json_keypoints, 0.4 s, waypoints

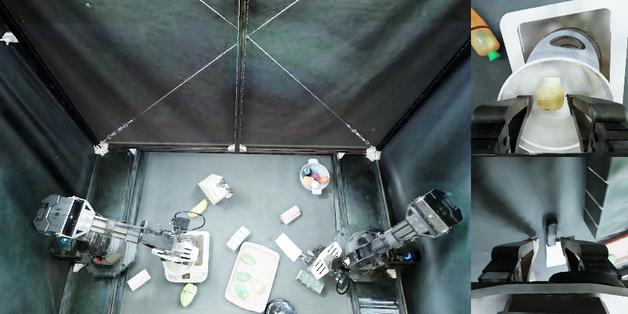R -15 -267 20, 21 43 -88, -68 71 19, 29. L -40 205 61, 0 2 -100, -15 -99 -2, 41. Camera -228 13 1254, 45 -1 -89, 2 -100 1
{"right": {"points": [-40.2, -319.1, 125.0, 1.7, -284.6, 15.1, -31.9, -249.5, 24.5]}, "left": {"points": [-39.5, 202.4, 181.0, -44.6, 174.8, 60.3, -35.2, 235.5, 61.7]}}

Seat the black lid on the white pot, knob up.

{"right": {"points": [-48.4, -329.7, 194.7, -6.4, -296.8, 84.4, -39.9, -260.8, 93.7]}, "left": {"points": [-47.3, 189.9, 257.0, -52.7, 159.0, 137.0, -39.7, 220.1, 136.9]}}
